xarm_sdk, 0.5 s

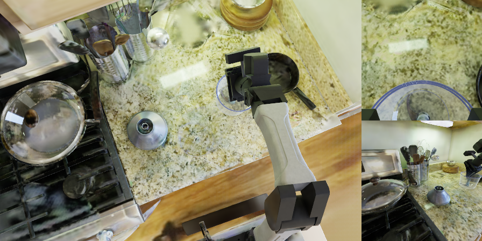R 463 -96 88, 56 -5 -83, -8 -100 0, 32. Camera 246 165 903, 22 -7 -97, -33 -94 0
arm.set_servo_cartesian([462.7, -96.2, 87.6, 179.8, -33.9, -4.6])
arm.set_gripper_position(368)

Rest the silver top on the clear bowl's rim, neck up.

arm.set_servo_cartesian([448.2, -38.0, 146.8, 180.4, -35.5, -2.6])
arm.set_gripper_position(385)
